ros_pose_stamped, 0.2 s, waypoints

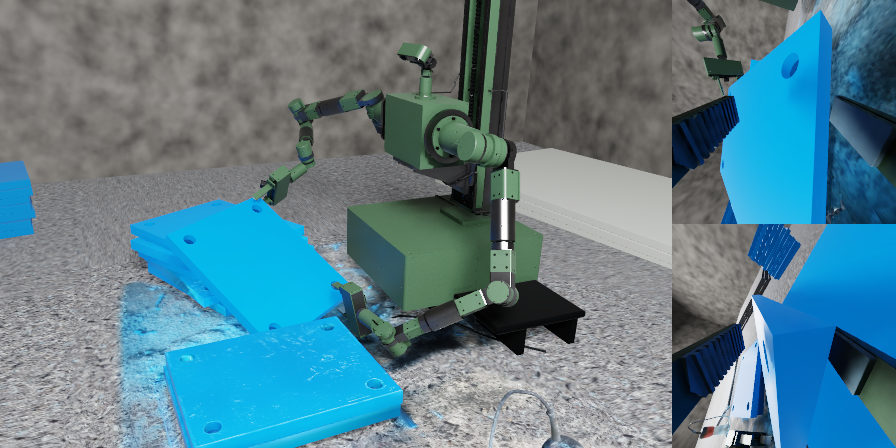R 518 -278 303, 84 41 -35, -3 -61 -79, 71. L 351 144 94, 11 -99 -9, -20 7 -98, 83. Camera 938 1742 965, -32 -88 -34, -94 34 0
right_pose: {position: {x: 0.5185, y: -0.2783, z: 0.3028}, orientation: {x: -0.789, y: 0.224, z: -0.426, w: 0.381}}
right_gripper: {position: 0.0713}
left_pose: {position: {x: 0.3511, y: 0.1439, z: 0.0944}, orientation: {x: 0.111, y: -0.731, z: 0.673, w: 0.029}}
left_gripper: {position: 0.0832}

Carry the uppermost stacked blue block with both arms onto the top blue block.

right_pose: {position: {x: 0.5203, y: -0.2771, z: 0.3015}, orientation: {x: -0.791, y: 0.221, z: -0.425, w: 0.382}}
right_gripper: {position: 0.0697}
left_pose: {position: {x: 0.3512, y: 0.1439, z: 0.0944}, orientation: {x: 0.111, y: -0.731, z: 0.673, w: 0.029}}
left_gripper: {position: 0.0830}
